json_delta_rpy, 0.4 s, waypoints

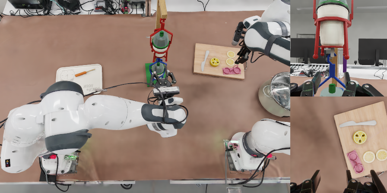R 415 -460 267, 0 1 -100, 92 -40 0, 50. L 370 -53 248, 98 9 15, 9 -100 1, 46. Camera -92 24 1045, 36 1 -93, 0 -100 -1

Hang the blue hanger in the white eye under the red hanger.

{"right": {"position": {"x": -0.1, "y": -0.1, "z": -0.1}, "rotation": {"roll": 0.0, "pitch": -0.1, "yaw": 0.0}}, "left": {"position": {"x": -25.1, "y": 1.6, "z": 0.5}, "rotation": {"roll": 0.0, "pitch": 0.2, "yaw": 1.0}, "grip": 0.55}}
